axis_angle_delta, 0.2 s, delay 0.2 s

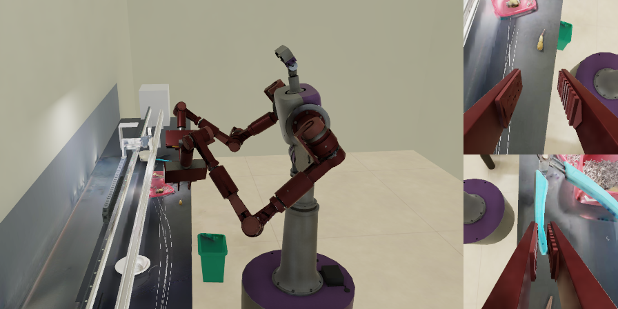R 567 -287 80, 0 57 -82, 100 0 0, 8. L 536 167 139, 11 -56 -82, -98 -18 -1, 35. Base. Camera 439 1737 848, -6 -94 -34, -100 6 0

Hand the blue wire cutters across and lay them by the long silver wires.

right position: -0.3 10.1 1.7; rotation: 0.02 0.06 1.00 2.8; gripper: 0.0
left position: 3.3 -6.9 0.0; rotation: 0.00 0.03 -1.00 9.0; gripper: 3.4
base: 0.0 0.0 -0.1
